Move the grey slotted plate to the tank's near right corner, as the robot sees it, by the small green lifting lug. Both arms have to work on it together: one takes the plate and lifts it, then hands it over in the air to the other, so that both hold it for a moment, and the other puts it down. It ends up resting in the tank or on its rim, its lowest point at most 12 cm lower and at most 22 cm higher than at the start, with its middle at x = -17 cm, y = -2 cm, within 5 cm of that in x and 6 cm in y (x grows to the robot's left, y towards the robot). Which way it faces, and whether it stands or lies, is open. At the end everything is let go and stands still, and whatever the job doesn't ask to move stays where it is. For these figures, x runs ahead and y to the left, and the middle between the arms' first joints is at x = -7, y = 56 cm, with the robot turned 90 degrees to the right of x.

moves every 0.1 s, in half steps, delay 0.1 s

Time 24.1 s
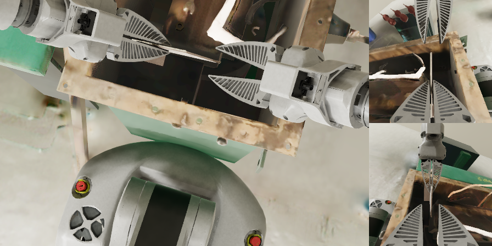C581 R511680301433564538525472592035e585658193 L492694310570571501475526407005e373616248

R451534524
R458532519
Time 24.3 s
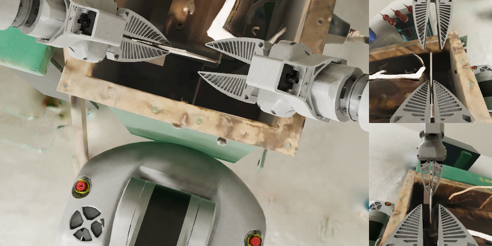C581 R507682303433564537525473593035e584659196 L492694310570571501475526407005e373616248

R471526513
R476526512
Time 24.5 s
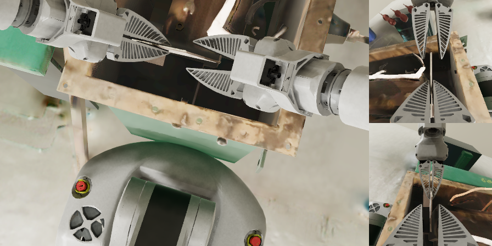C581 R503685305433564537525473593035e582660198 L492694310570571501475526407005e373616248

R485518507498500501465e497498503
R496510501498500501465e502494499
